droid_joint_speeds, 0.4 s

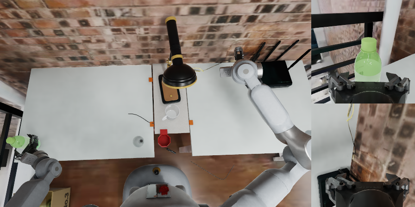R joints 8 33 -40 89 -37 -27 -71, 669 -438 284, 62 -31 -72, 78 17 60, 101. L joints -35 22 116 -110 -92 -27 -55, 314 714 123, 49 77 -41, 84 -54 1, 94. Camera 168 5 1148, 31 -1 -95, -4 -100 0

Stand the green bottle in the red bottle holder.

[0.00, 0.00, 0.00, 0.00, 0.00, 0.00, 0.00, 0.01, -0.09, 0.01, 0.04, 0.04, 0.01, 0.06, 0.02, 0.47]
